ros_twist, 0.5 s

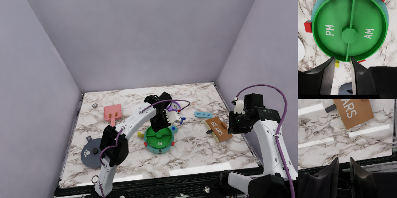R 220 -372 204, 41 -8 -91, -17 -98 0, 20. L 308 5 138, 2 -24 -97, -100 -5 -1, 27. Camera -100 73 882, 65 -4 -76, -9 -100 -2

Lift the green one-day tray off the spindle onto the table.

right_twist: {linear: {x: 0.000, y: 0.000, z: 0.000}, angular: {x: 0.00, y: 0.00, z: 0.00}}
right_gripper: {position: 0.020}
left_twist: {linear: {x: -0.003, y: -0.004, z: -0.018}, angular: {x: -0.01, y: 0.00, z: -0.03}}
left_gripper: {position: 0.028}
